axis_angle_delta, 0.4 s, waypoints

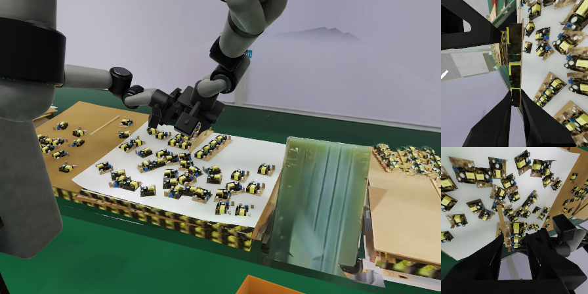R 377 -192 150, 24 40 -88, -4 91 41, 40. L 465 -165 125, 4 -90 -43, -2 43 -90, 16. Camera -343 -499 522, 83 27 -48, 31 -95 0

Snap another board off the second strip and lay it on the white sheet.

right position: 0.9 0.9 -0.8; rotation: 0.94 0.17 -0.29 0.5; gripper: 4.2
left position: -0.1 -0.2 0.2; rotation: 0.54 -0.53 -0.66 0.2; gripper: 0.0
